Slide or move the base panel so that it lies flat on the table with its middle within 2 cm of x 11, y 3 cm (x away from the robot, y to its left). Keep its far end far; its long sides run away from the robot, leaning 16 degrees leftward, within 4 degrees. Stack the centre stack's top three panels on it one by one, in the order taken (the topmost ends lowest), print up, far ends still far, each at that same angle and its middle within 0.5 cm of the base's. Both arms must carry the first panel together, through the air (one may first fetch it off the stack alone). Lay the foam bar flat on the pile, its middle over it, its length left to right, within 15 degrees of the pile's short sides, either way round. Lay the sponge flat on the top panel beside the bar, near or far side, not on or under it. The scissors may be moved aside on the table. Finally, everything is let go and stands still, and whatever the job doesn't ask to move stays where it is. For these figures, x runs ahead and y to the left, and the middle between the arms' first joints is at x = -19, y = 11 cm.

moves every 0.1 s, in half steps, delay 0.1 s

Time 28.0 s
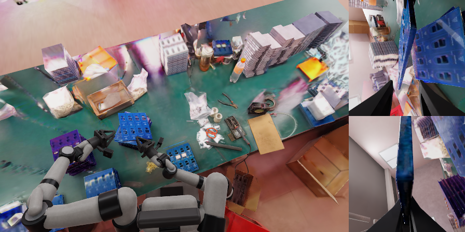C567 R450766330430502571469589467006e562768263 L425758333563552558470585457030e395684240

L525518520518504503500
L529522520
L529518518
L521516515498502500494
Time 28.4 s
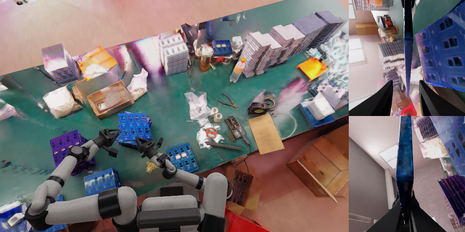C567 R450766330430502571468589466006e562769262 L429761337563546562468589467030e395688243

L517514515498500500494
L513510515
Re495506490 L507508510
Re495506490 L505508510
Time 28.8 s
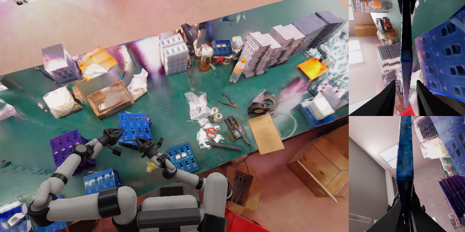C567 R450766330430502571468589466006e562769261 L433764339564547561468588466024e394690245

L505506510
L505506510
L505506510e492516501
L503508508e492516500
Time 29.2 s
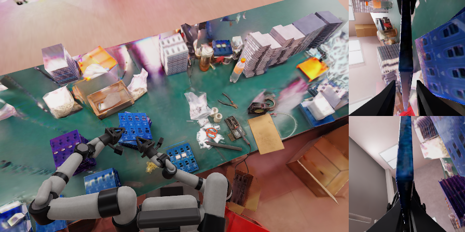C567 R450766331430502571468589466006e561770260 L435764341564547561468588466024e394691246

L502514496498500498477
L497514492498498500477
L498504498500498500491
L498502500500500500495
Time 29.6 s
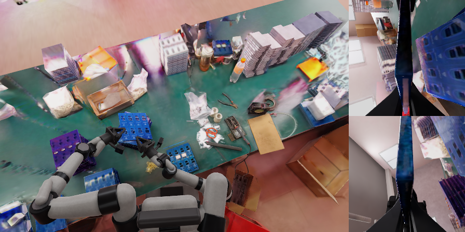C567 R450766330430502571468589466006e561770260 L435765342564546561468589466006e393693246

L498502500500500500495
L500502500500500500495
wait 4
R508500499 L506502496
R514500495500498498494 L512502493500498498495
R537496488500498496494 L531502486500496496495
R551492483500496494494 L547500479498496494495
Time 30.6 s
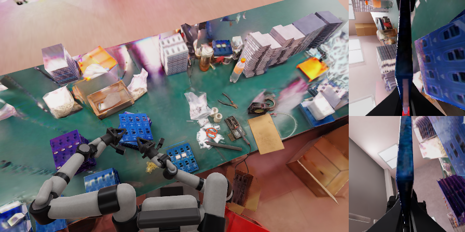C567 R452767329429503571469589466006e564769259 L437766340564546562469589466006e393693246

R564494476499496492494 L560500474499496492495
R568496474499496492494 L564502470497496492495
R560498478498496494494 L556504473497498492495
R558502476497496492494 L554506473497496492495
